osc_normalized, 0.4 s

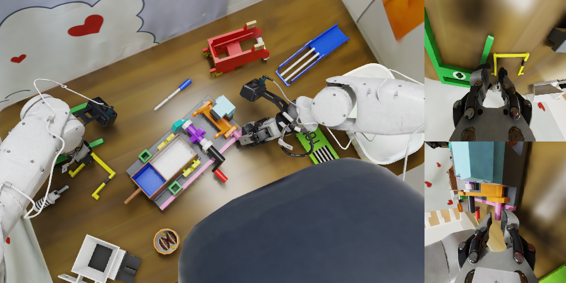R 345 -138 63, 17 75 -65, 29 -66 -69, 20. L 476 242 51, -3 8 -100, -92 -40 -1, 16. Camera 179 25 1030, 20 -9 -98, -42 -91 0

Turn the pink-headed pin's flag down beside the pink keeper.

[-0.006, -0.003, 0.000, 0.098, 0.034, 0.004, 1.00, 0.000, 0.000, 0.000, 0.000, 0.000, 0.000, 0.75]
